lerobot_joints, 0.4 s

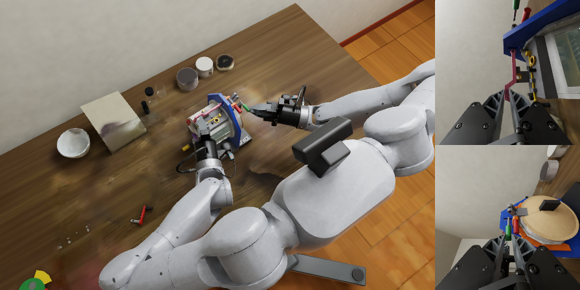R joints -49 -16 -10 -112 144 -7 44, 359 -110 217, 68 73 0, 0 0 -100, 10. L joints 58 -32 -3 -122 32 46 26, 410 56 238, 91 -41 -3, -2 3 -100, 8. Camera -34 286 1134, 35 -23 -91, -56 -83 0
{"right_j1.pos": -48.7, "right_j2.pos": -15.7, "right_j3.pos": -9.5, "right_j4.pos": -112.5, "right_j5.pos": 144.0, "right_j6.pos": -7.0, "right_j7.pos": 43.8, "right_grip.pos": 12, "left_j1.pos": 57.7, "left_j2.pos": -32.3, "left_j3.pos": -3.3, "left_j4.pos": -122.5, "left_j5.pos": 32.4, "left_j6.pos": 46.1, "left_j7.pos": 25.7, "left_grip.pos": 9}

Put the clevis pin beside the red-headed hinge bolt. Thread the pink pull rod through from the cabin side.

{"right_j1.pos": -48.9, "right_j2.pos": -16.4, "right_j3.pos": -9.4, "right_j4.pos": -113.2, "right_j5.pos": 145.7, "right_j6.pos": -9.7, "right_j7.pos": 42.8, "right_grip.pos": 0, "left_j1.pos": 58.0, "left_j2.pos": -32.6, "left_j3.pos": -3.5, "left_j4.pos": -122.5, "left_j5.pos": 32.9, "left_j6.pos": 46.4, "left_j7.pos": 25.2, "left_grip.pos": 0}
